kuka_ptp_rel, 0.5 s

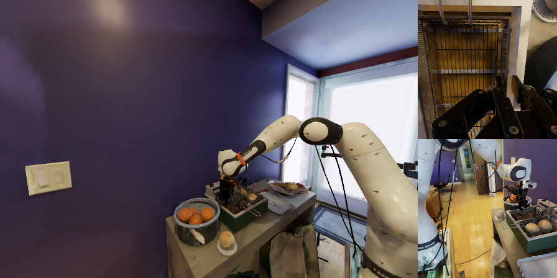R joints 3 28 4 -104 -2 131 18, 638 74 127, -2 1 -100, 16 99 1, 19. Camera 135 714 637, 70 -70 -12, -71 -71 -1

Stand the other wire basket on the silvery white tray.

PTP_REL {A1 0.12, A2 0.09, A3 -0.08, A4 0.17, A5 -0.16, A6 -0.11, A7 0.17}
GRIP(19.9)
